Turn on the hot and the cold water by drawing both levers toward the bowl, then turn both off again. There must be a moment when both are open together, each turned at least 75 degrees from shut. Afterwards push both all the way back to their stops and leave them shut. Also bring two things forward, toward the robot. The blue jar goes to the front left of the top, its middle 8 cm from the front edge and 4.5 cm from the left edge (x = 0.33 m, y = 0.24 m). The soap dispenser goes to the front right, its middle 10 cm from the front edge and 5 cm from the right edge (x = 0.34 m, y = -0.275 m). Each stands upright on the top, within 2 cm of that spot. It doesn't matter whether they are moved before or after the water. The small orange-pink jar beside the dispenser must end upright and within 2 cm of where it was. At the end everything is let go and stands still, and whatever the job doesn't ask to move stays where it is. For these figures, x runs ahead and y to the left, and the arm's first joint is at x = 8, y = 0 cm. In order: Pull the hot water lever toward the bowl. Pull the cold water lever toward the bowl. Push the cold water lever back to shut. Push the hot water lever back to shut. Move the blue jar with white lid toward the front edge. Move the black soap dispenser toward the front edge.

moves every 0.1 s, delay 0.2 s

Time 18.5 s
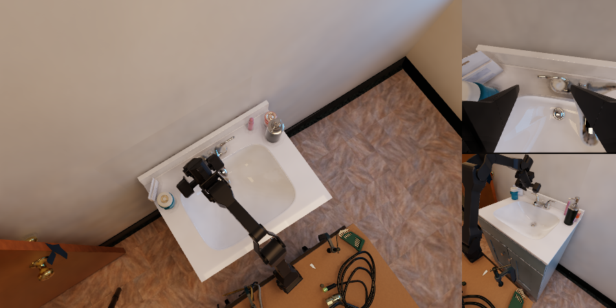C574 R457848328456577546572500569086

hold
hold
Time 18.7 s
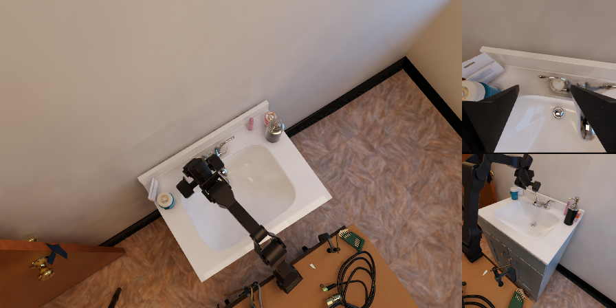C574 R457847328455577546572500570086

R493501492501498500500
R476500470503492503500
R459500442505485505500
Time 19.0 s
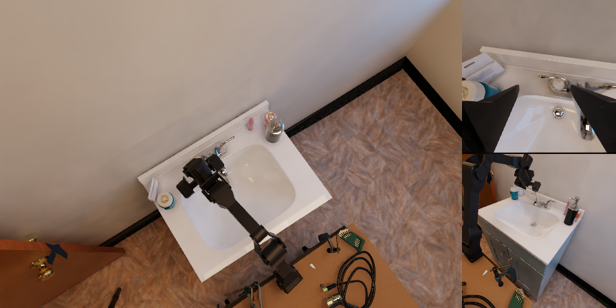C574 R457847327455576546572499570086

R453501425505481507500
R462502427505482507500
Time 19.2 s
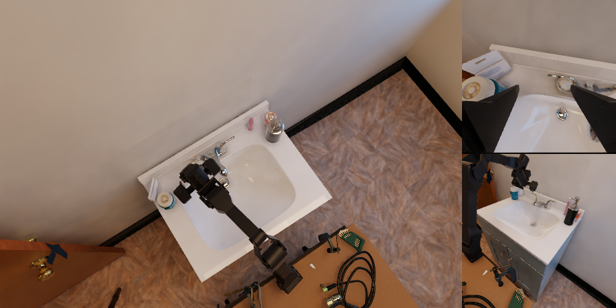C574 R449847317448573544565499576086

R478502449503488505500
R492501478502495502500
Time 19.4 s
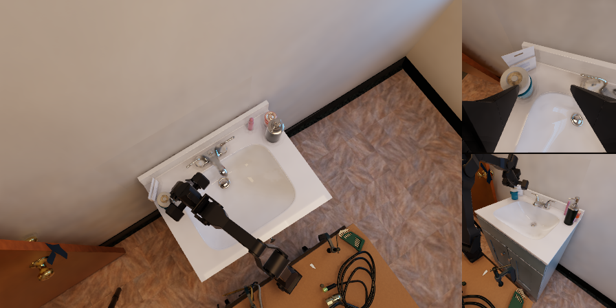C574 R441847300439569539554500584086

R499500496
hold
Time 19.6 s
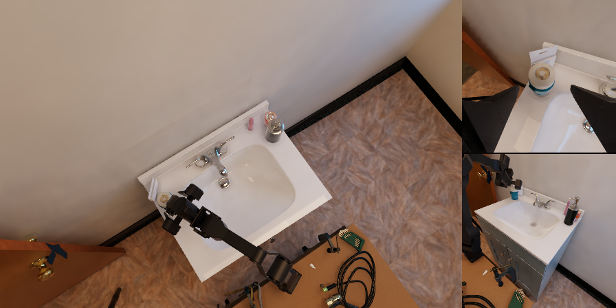C574 R439847294436567537550500587086

hold
hold
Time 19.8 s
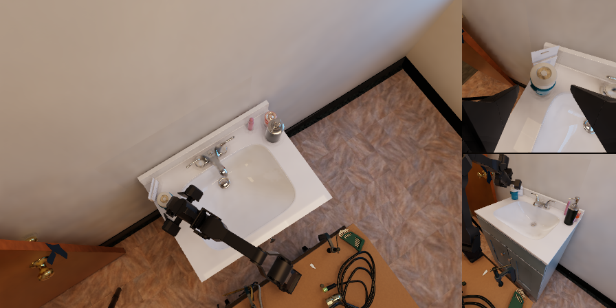C574 R439847295436567538550499587086

hold
R497505502
R495509504
R494512504
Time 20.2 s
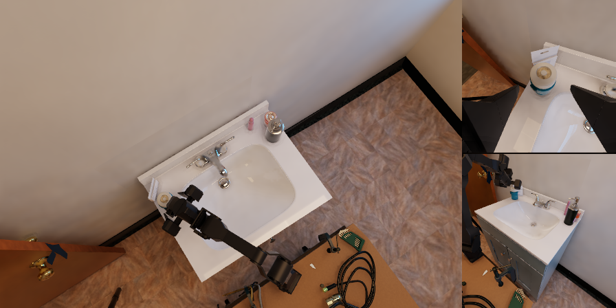C574 R439848295436567538550499587086

R493512504
R493513503
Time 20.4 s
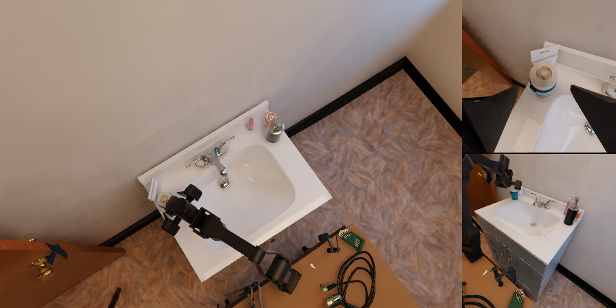C574 R438850296436567538550499587086

R494512505
R494512504
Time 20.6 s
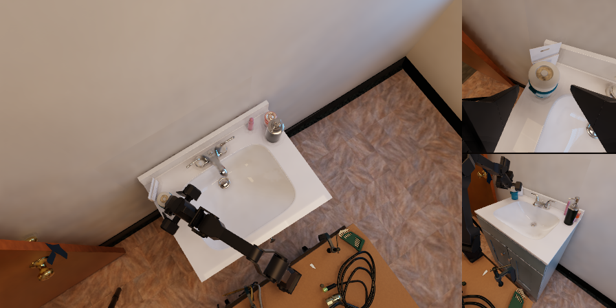C574 R436853297436567538550499587086

R493513504
R493512505
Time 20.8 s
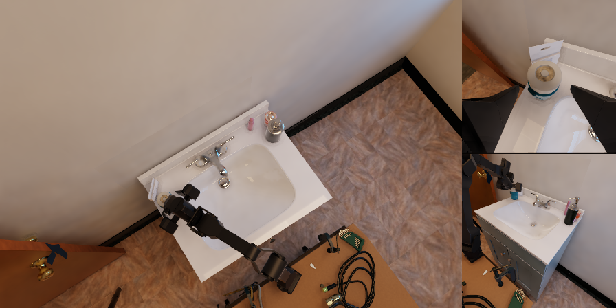C574 R435855297436567538550499587086

R493511504
R496507503
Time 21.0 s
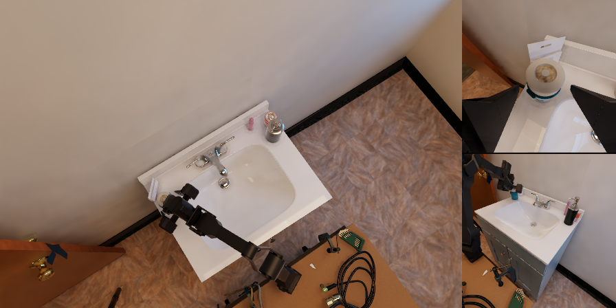C574 R434858298436567537550499587086

R497506502
R496506503
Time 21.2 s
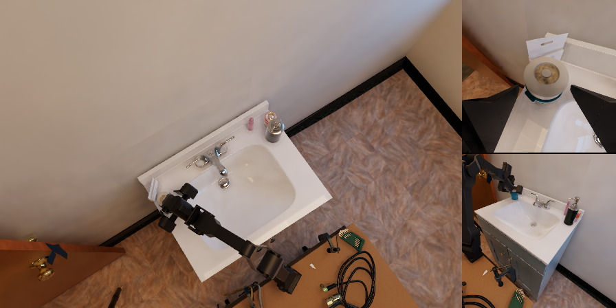C574 R433860299436567537550499587086

R496508503
R496508502
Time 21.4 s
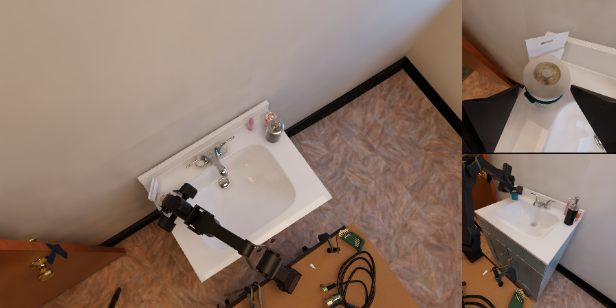C574 R432861299436567538550499587086

R496507502
R496507503
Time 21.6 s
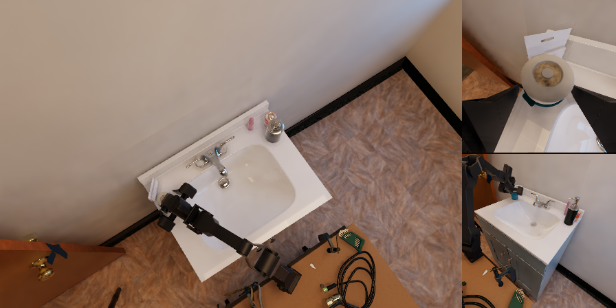C574 R432862300436567538550499587086

R497505502
R498503501500500500460
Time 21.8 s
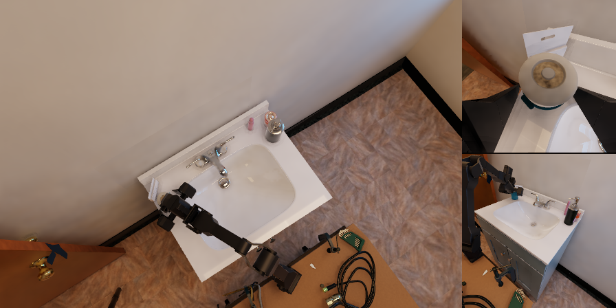C574 R431864300436567538550499587086

R500501501500500500460
R500500500500500500466
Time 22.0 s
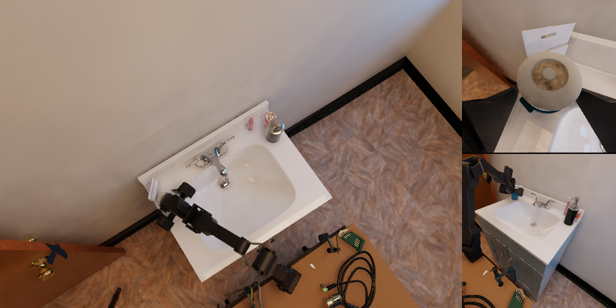C574 R430864300436567538550499587072

R500500500500500500481
R500500501500500500481
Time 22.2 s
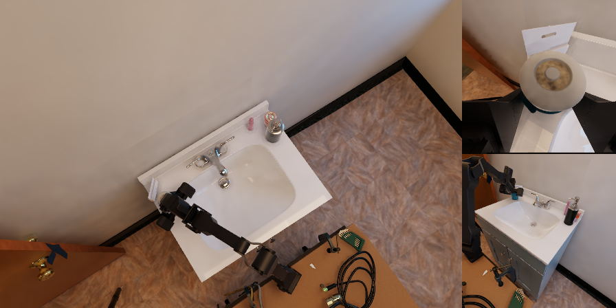C574 R430864300436567537550499587058

R500500501500500500481
R500493500
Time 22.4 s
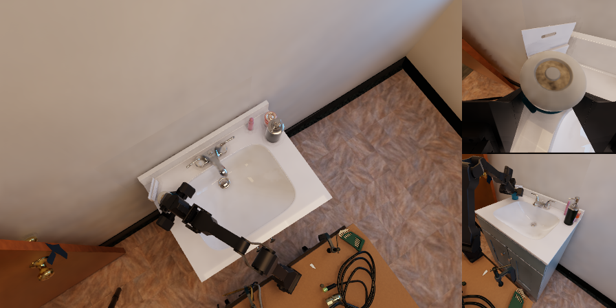C574 R430864300436567538550499587058

R501489499
R501485499
R501483499
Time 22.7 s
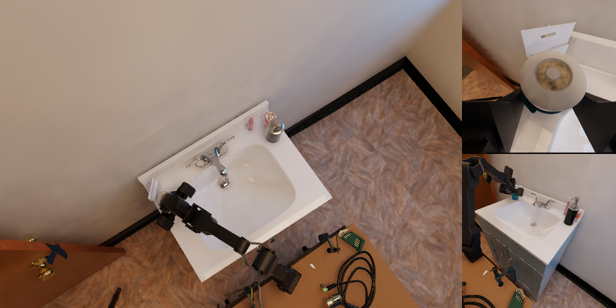C574 R431863300436568537550499587058

R501491499
R501496501
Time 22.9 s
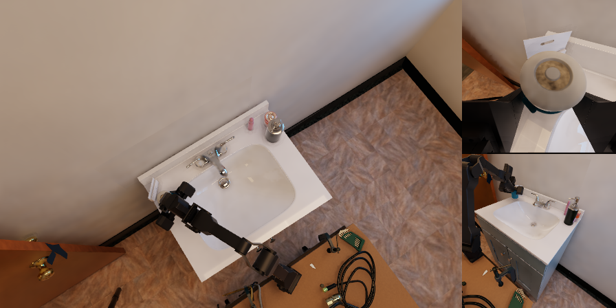C574 R431860300436567537550499587058

hold
hold
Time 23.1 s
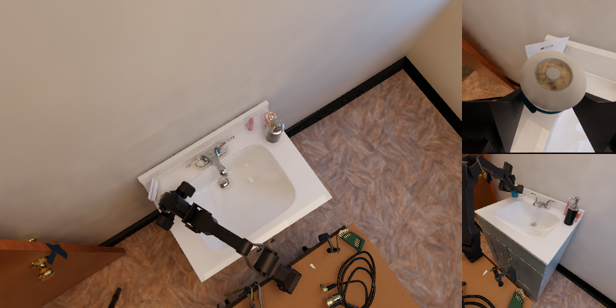C574 R431859300436567537550499587058

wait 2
R501498496
R504496483500498500490
R510494467500495500490
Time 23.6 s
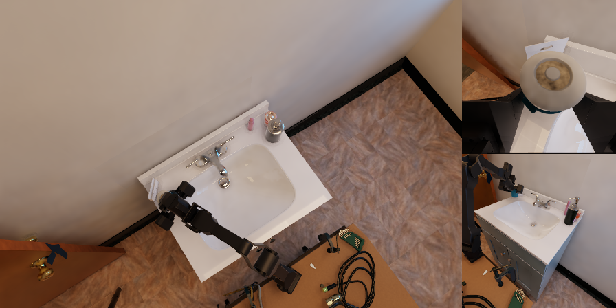C574 R431859300436567537550499587058

R517493453500493500490
R523493444500492500490
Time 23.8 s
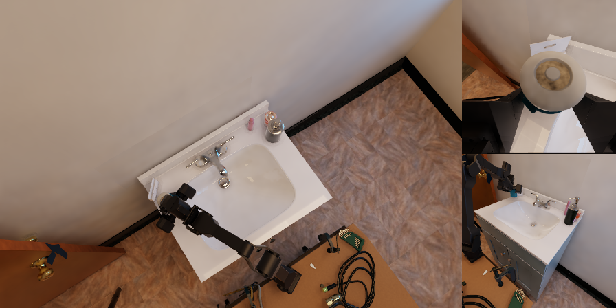C574 R433857294435567535547499588058

R530496438500491500490
R536501436499490500490
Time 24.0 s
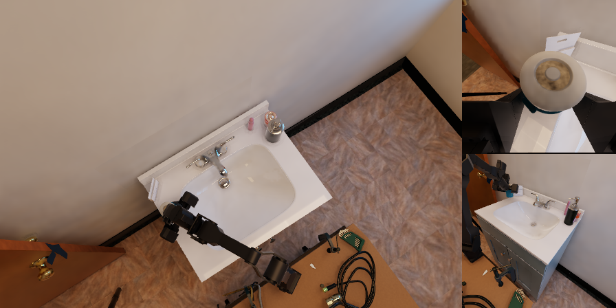C574 R438855283433567532542499591058

R540507439500489499490
R541511445500490500490
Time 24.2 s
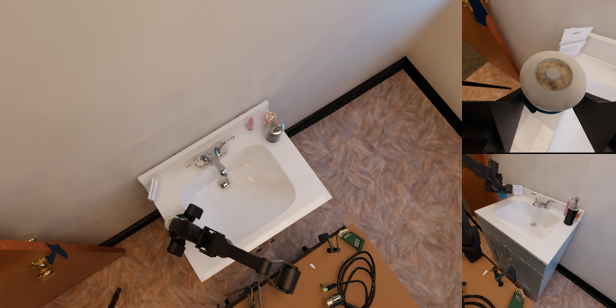C574 R445855270431567527535499594058

R539514452500490500490
R534515462500492500490
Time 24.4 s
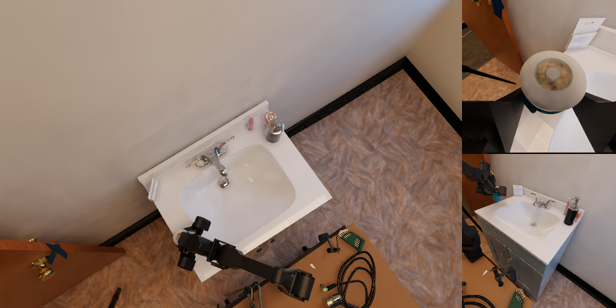C574 R454856259429567522529499596058

R526513472500494500490
R516508484500497500490
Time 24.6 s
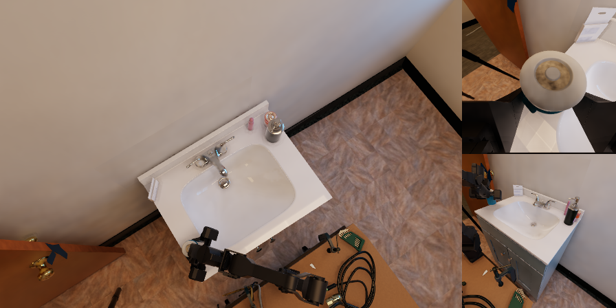C574 R461859250428567517523500597058

R507504493
hold
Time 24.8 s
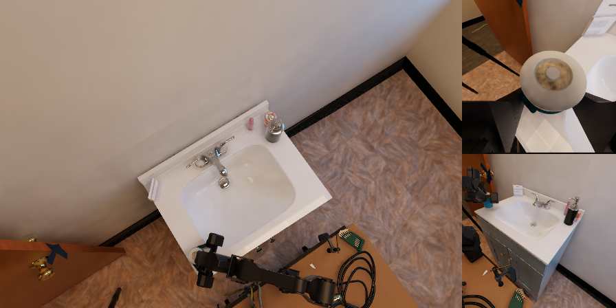C574 R465861247428567515520499598058

hold
hold
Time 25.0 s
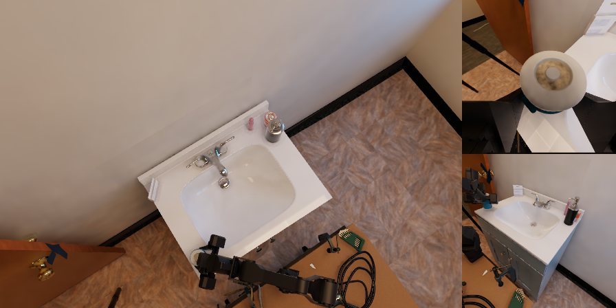C574 R465861246428567515520499598058

hold
R500505501
R500509500
R500510500
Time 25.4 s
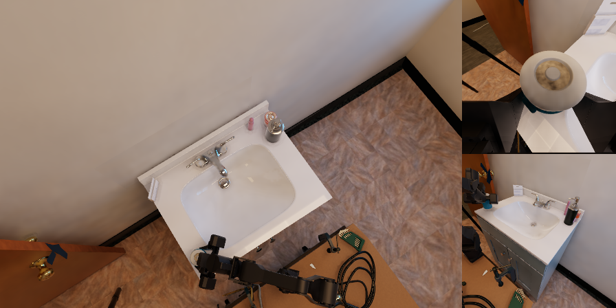C574 R465861246427567515520499598058

R500507500
R500503500500500500529
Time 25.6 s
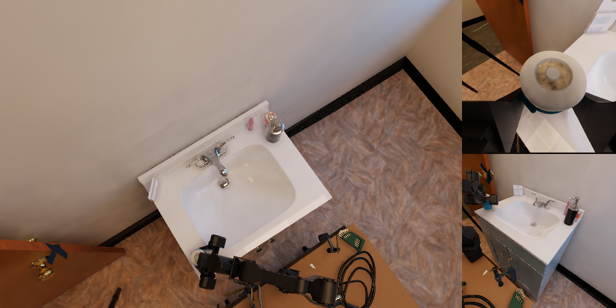C574 R465863246428567515520499598058

R500502500500500500529
R500501500500500500524
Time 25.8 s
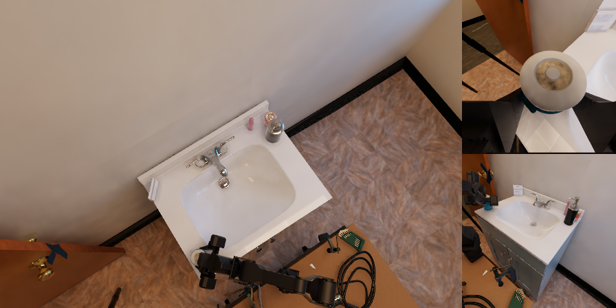C574 R465864246427567515520499598062

hold
hold
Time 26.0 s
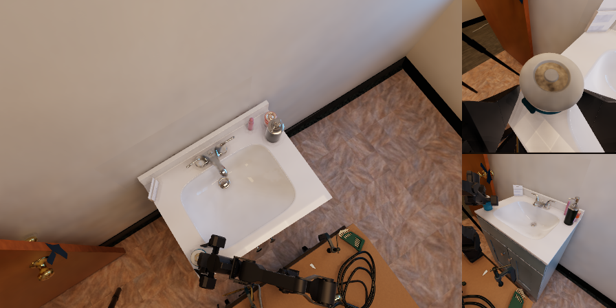C574 R465864246427567515520499598087

hold
hold
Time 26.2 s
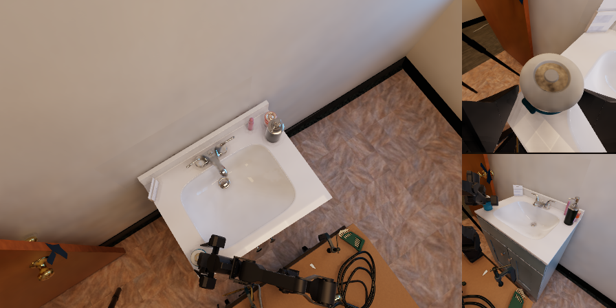C574 R465864246427567515520499598086

R501495500
R503490500
R503487499
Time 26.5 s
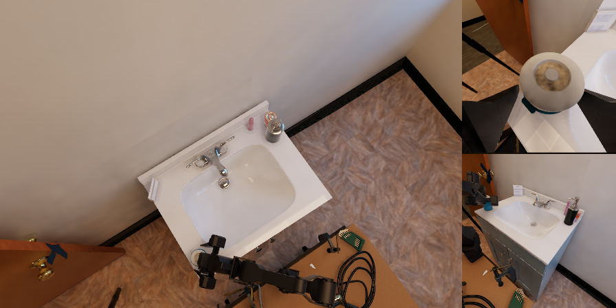C574 R466864246428567515520499598086

R503487499
R503487500
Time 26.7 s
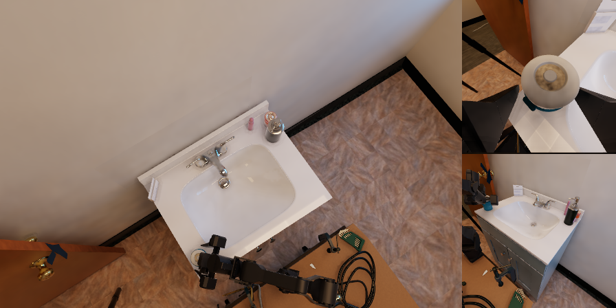C574 R466861246428567515520499598086

R503487499
R503487499
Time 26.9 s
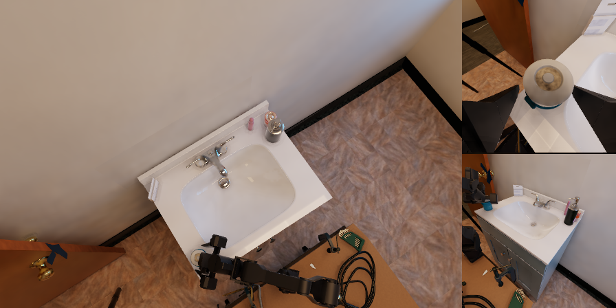C574 R467859246428567515520499598086

R503487499
R503487499
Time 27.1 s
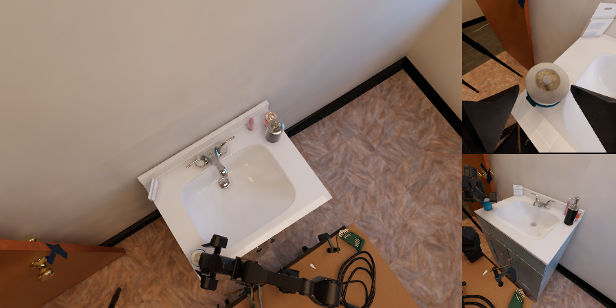C574 R467856246428567515520499598086

R503487499
R503487499
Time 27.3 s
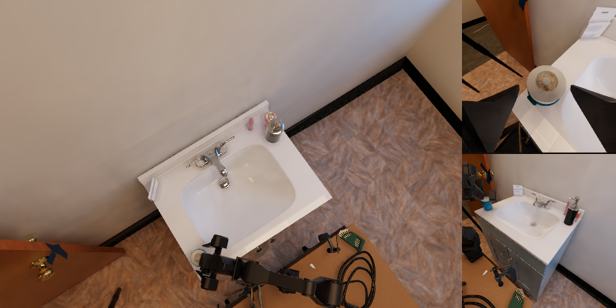C574 R468854246428567515520499598086

R503487499
R503487499
